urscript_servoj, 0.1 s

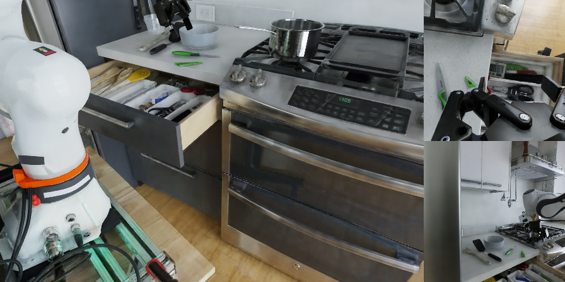R joints 19 -2 13 -121 -25 114 -69, 491 200 133, 19 -35 -92, -91 -41 -3, 91. Camera -59 -518 363, 55 59 -59, 73 -68 -1
servoj([0.3267, -0.0393, 0.2338, -2.1106, -0.4413, 1.9916, -1.2090])
rq_move(0)

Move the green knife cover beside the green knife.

servoj([0.3470, -0.0064, 0.2530, -2.1171, -0.5243, 2.0923, -1.3523])
